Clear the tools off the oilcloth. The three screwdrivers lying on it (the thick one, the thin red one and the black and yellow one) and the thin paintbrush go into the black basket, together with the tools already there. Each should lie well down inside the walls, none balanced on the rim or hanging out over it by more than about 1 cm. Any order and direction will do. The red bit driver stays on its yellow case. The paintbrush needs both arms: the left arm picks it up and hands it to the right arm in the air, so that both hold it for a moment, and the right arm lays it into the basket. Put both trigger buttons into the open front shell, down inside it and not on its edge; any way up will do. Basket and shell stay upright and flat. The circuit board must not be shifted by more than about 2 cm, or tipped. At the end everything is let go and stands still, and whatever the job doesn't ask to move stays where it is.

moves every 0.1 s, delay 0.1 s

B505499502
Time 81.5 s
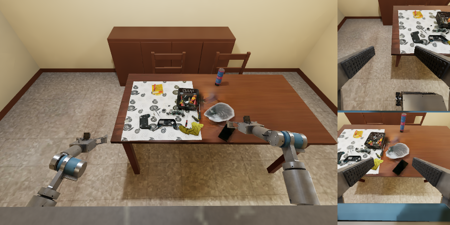C548 R596686394500566575600499501093e602638249 L398698377498567574600500502093e395641231 E500548

R498507496 L501501498 B510497503
R498507496 L501501498 B514496503
R499504497 B518495504
R499504498 B519494504
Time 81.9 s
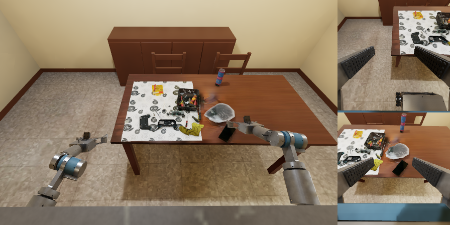C548 R597686400500566575600499501093e603639256 L399698383498567574600500503093e396642238 E500548

R499504498 B519494504
R500502498 B519493504
R500502499 B519493504
B519493504
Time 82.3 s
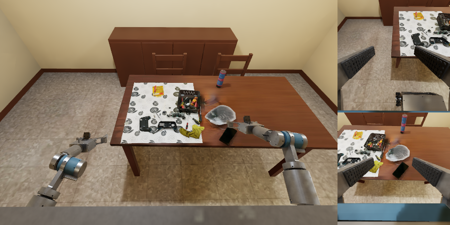C548 R599685400500566575600499501093e605638255 L401697383498567574600500502093e398640237 E500548

B519493505
B519494505
B519494504
B519494504
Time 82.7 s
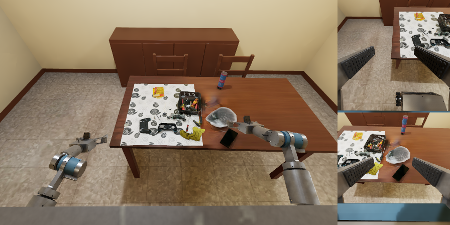C548 R599684401500566575600499501093e605637257 L401696385498567574600500502093e398639239 E500548

B519493504
B519493504
B519493505
B519493505
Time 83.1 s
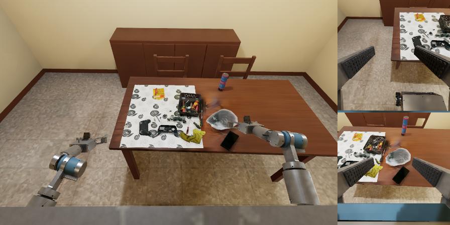C548 R598684401499566575600499502093e605637257 L399697383498567574600500503093e398640237 E500548

B519494505
B518494504
B518494504
B518493504
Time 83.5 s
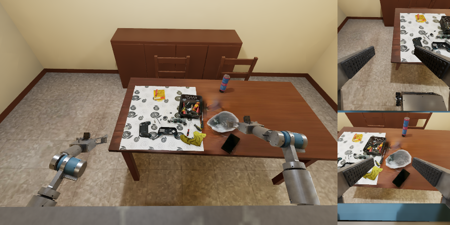C549 R600687397500566575600499501093e606640252 L402699380498567574600500502093e399642235 E500548

B519493504
B519493504
B519493504
B519493505
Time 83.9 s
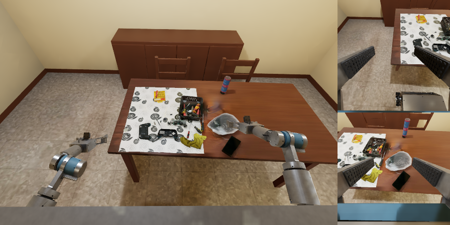C549 R600686396500566575600499500093e604639252 L401698380499567574600500502093e398642235 E500548

B519494505
B519494504
B519494504
B519493504
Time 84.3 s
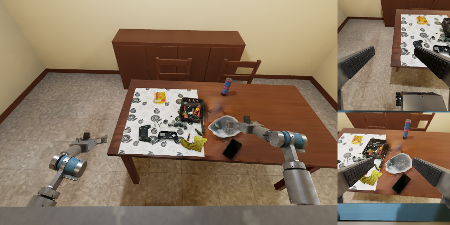C548 R598685403499566575600499502093e605637258 L400697384497567574600500504093e399640238 E500548

B519493504
B519493505
B519493505
B519493505
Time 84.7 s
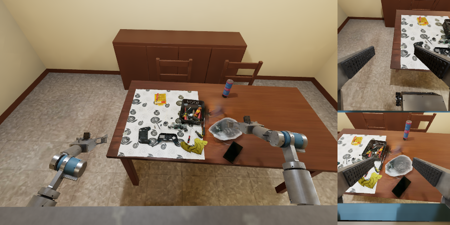C549 R599690399499566575600499502093e606643254 L401703380498567574600500503093e399646235 E500548

B519493504
B518494504
B518494504
B518494504
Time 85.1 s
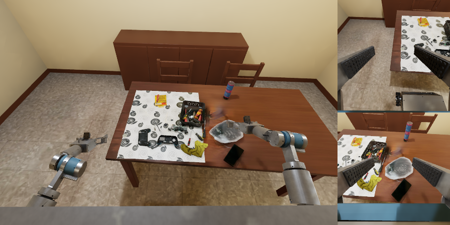C548 R600687400499566575600499502093e607640256 L402700382498567574600500503093e400643236 E500548

B519493504
B519493504
B519493504
B519493505
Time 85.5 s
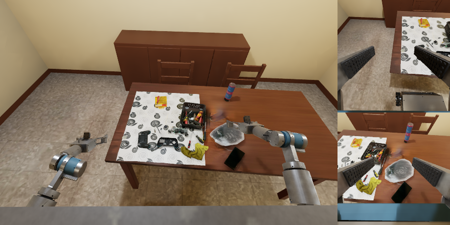C549 R601688395501566575600499500093e605641250 L402700381499567574600500501093e398644235 E500548

B519493505
B519493504
B519494504
B519494504
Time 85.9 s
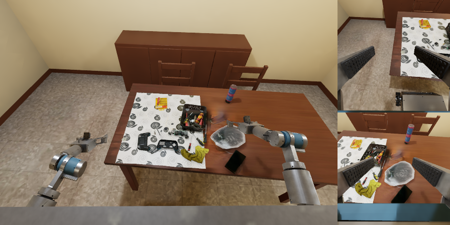C548 R594682397500566575600499501093e600635253 L395695380498567574600500503093e393638234 E500548

B519494504
B519493504
B518493505
B518493505
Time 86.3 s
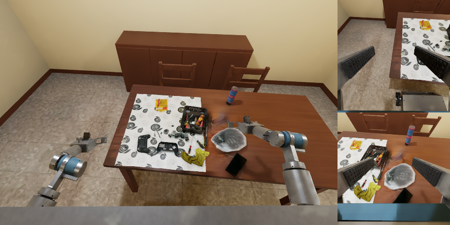C548 R598688402499566575600499502093e605640257 L400700383497567574600500504093e399643237 E500548

B518493505
B519493504
B519493504
B519493504
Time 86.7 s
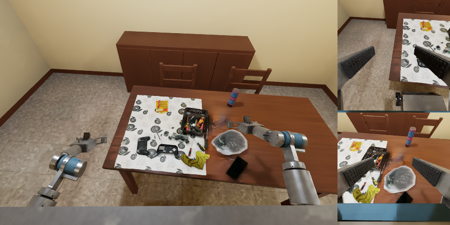C548 R597691400500566575600499501093e602644255 L399703384499567574600500502093e396646238 E500548

B519494504
B519494504
B519494504
B519493505
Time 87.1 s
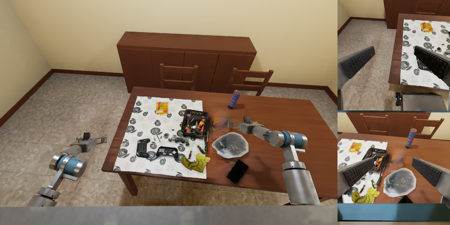C548 R599686400500566575600499501093e605639256 L401698383498567574600500503093e399641237 E500548

B519493504
B519493504
B519493504
B518493505
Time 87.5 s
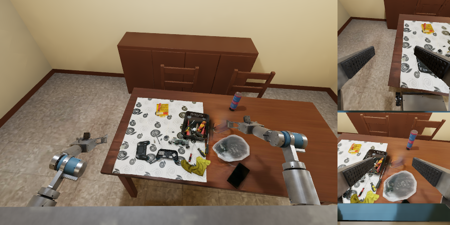C548 R598686400500566575600499501093e604639255 L400698382498567574600500503093e397641237 E500548

B518493505
B518493504
B519494504
B519494504
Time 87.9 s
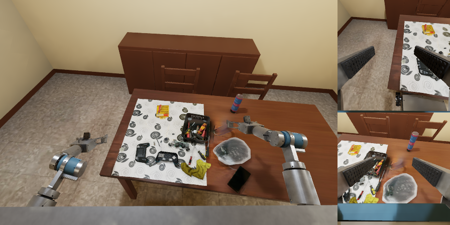C549 R599687398500566575600499501093e604640253 L401699382498567574600500502093e398643236 E500548

B519494504
B519493505
B519493505
B519493504
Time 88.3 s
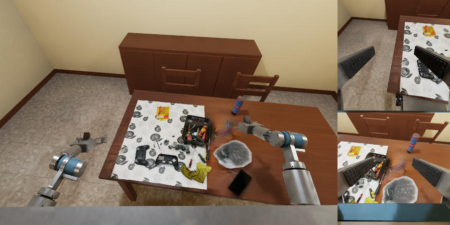C548 R596685402500566575600499501093e602637258 L398697385498567574600500503093e396640239 E500548

B519493504
B518493504
B518493504
B518493505
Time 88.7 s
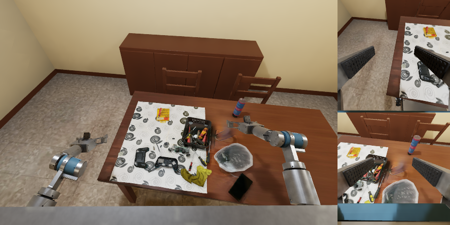C549 R598686398499566575600499502093e605639253 L400698379497567574600500504093e399641233 E500548

B519494505
B519494504
B519494504
B519493504
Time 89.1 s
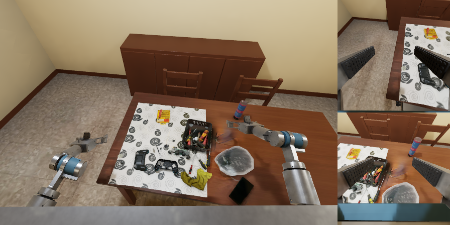C548 R594686401500566575600499501093e599638256 L396698385499567574600500502093e392641239 E500548

B518493504
B518493505
B518493504
B519493504
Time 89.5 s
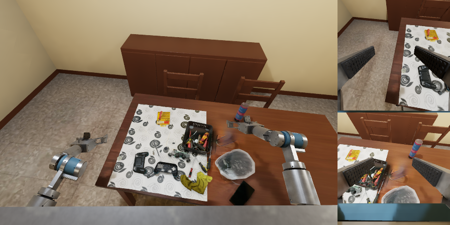C549 R599688396500566575600499501093e605641251 L401700378498567574600500503093e399643233 E500548

B519493504
B519493505
B519493505
B519494504
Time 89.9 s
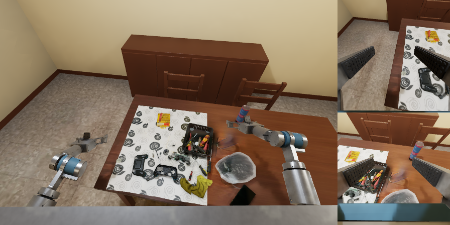C548 R597685399499566575600499502093e604637254 L399697380498567574600500503093e398640235 E500548

B519494504
B519494504
B518493504
B518493505
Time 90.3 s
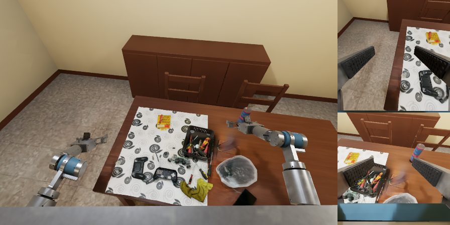C548 R598686399500566575600499501093e604639254 L400698382498567574600500502093e397642237 E500548

B518493505
B518493504
B519493504
B519493504
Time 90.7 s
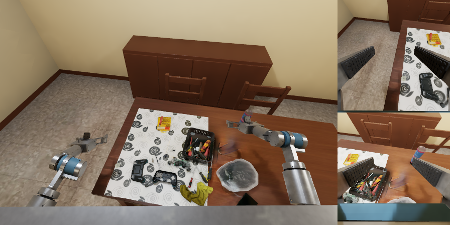C548 R602684401499566575600499502093e609637256 L404696383498567574600500503093e402639237 E500548

B519493504
B519493505
B519493505
B518493504
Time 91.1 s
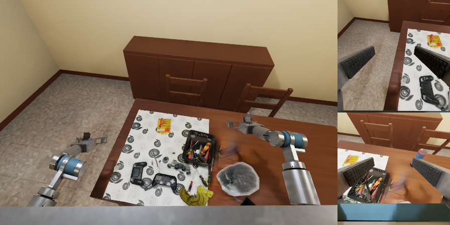C549 R599690393500566575600499501093e605643249 L401702376498567574600500503093e399645230 E500548

B518494504
B518494504
B518494504
B519493505
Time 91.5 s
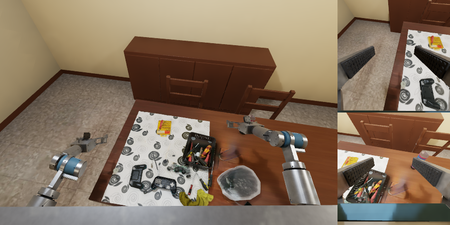C548 R603687402499566575600499503093e611640257 L405699381497567574600500504093e404643236 E500548

B519493504
B519493504
B519493505
B519493505
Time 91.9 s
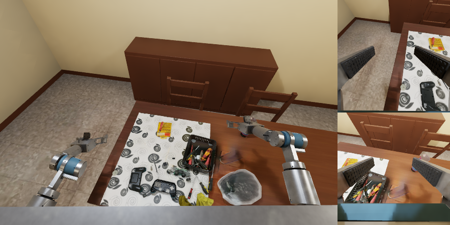C549 R598688401500566575600499500093e602641257 L399700386499567574600500502093e396643240 E500548

B518493504
B518493504
B518493504
B518493504
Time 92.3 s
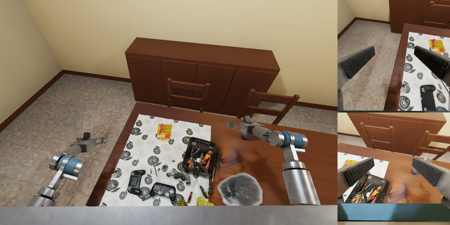C548 R598685400499566575600499502093e605638256 L400697382498567574600500503093e398641236 E500548

B519493505
B519494505
B519494504
B519494504
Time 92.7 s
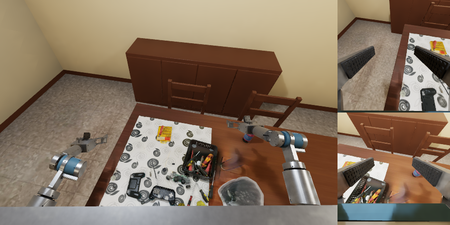C549 R596689396500566575600499501093e602641251 L397701378498567574600500503093e396644232 E500548

B518493504
B514494503
B509496502
B504497501
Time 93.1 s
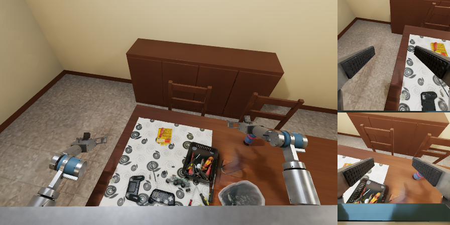C549 R596684397500566575600499501093e600637252 L397696381499567574600500502093e394639235 E500548

hold
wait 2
L505510495497500498500e499500502
L519537482488498494500e498500509
L533567462478496491500e496499517
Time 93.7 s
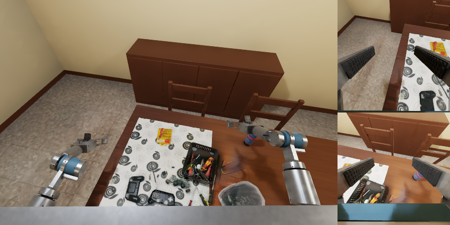C549 R595684397500566575600499501093e600637252 L399701378500570571600497503093e393639236 E500548

L540583440470496491500e495499522
L534582422465494493500e494498526
L522570412464492497500e494497527
L509552414468492502500e495496524
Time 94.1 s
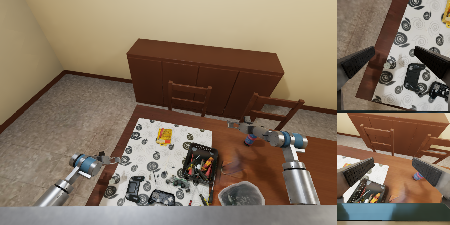C549 R595684397500566575600499501093e600637252 L414735350505595532598489516093e392639245 E500548

L499533429475494504500e496497518
L495516456485497503500e497498511
L498504485495499501500e499499505
hold
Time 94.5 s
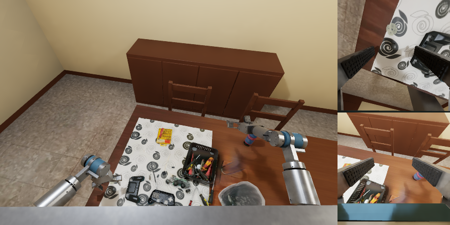C549 R595684397500566575600499501093e600637252 L415748324500600501597499526093e390637252 E500548

hold
hold
hold
L500504500500500500460
L499508500499501501460
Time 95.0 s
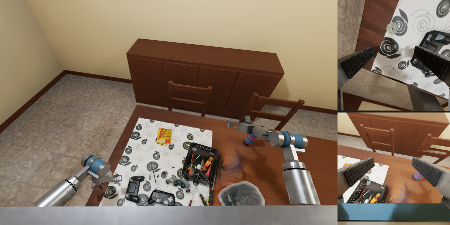C549 R595684397500566575600499501093e600637252 L414748324500600501597500526087e390637252 E500548

L499509500499502501460
L499509501500502500475
L500509501500501500492
L500507501
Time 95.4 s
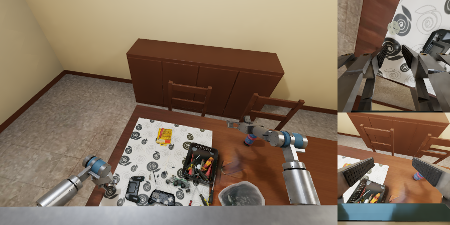C549 R595684397500566575600499501093e600637252 L413752324499600500597501524038e390637254 E500548

L500506501
L500507500
L501505500
L501503500
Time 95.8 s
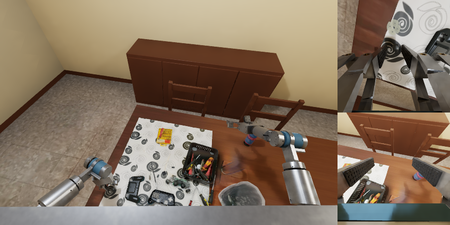C549 R595684397500566575600499501093e600637252 L413755324499600500597501524037e391637255 E500548

L500503500
L500503501
L500502501
L500502500
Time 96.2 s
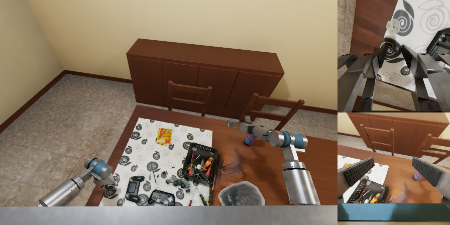C549 R595684397500566575600499501093e600637252 L413756324499600500597501524037e391637256 E500548

L501502500
L501502500
L500502500
hold
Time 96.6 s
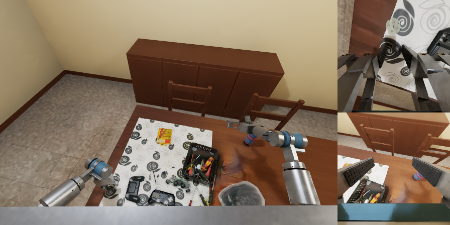C549 R595684397500566575600499501093e600637252 L413757324499600500597501524037e391637256 E500548

L500501501
L500502501
L501502500
L500500500
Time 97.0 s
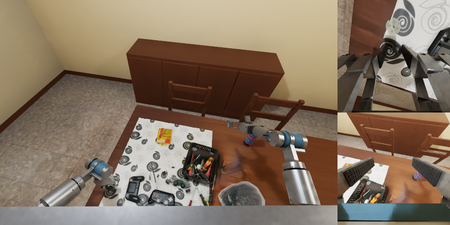C549 R595684397500566575600499501093e600637252 L413758324499600499597501523037e392637256 E500548

L500500500
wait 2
L500499500
hold
L500499499500500500463
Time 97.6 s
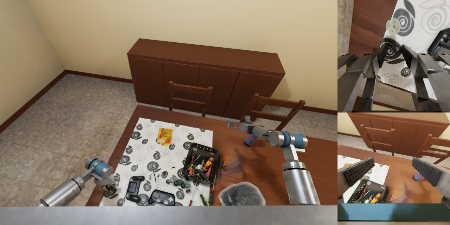C549 R595684397500566575600499501093e600637252 L414758324499600500597501523037e392637256 E500548

L500499500500500500463
L500500500500500500477
L500500500500500500483
L500500500500500500483
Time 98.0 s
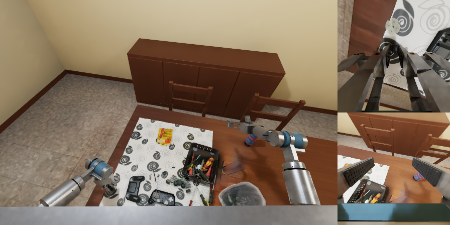C549 R595684397500566575600499501093e600637252 L414757325499600500597501523017e391637256 E500548

L500500500500500500483
L501479500
L502458500
L513458497
L524462495
L529464494
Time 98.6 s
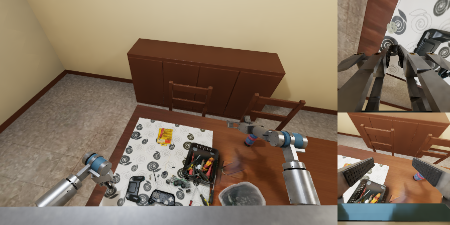C549 R595684397500566575600499501093e600637252 L417742323499600500597501524017e391638252 E500548

L531465495
L518480498
L504495500
hold
